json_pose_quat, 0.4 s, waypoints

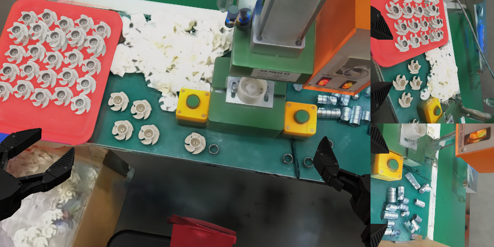R 381 -231 138, 82 13 -56, 14 -99 -2, 108. L 278 314 114, 75 -27 -60, -34 -94 1, 72. Camera 157 41 770, 30 5 -95, 17 -98 0
{"right": {"position": [0.381, -0.231, 0.138], "rotation": [0.042, -0.882, -0.058, -0.466], "gripper": 0.108}, "left": {"position": [0.278, 0.314, 0.114], "rotation": [0.079, 0.881, -0.151, 0.442], "gripper": 0.072}}

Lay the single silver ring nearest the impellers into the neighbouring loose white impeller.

{"left": {"position": [0.311, 0.170, 0.099], "rotation": [0.142, 0.857, -0.337, 0.363], "gripper": 0.029}}
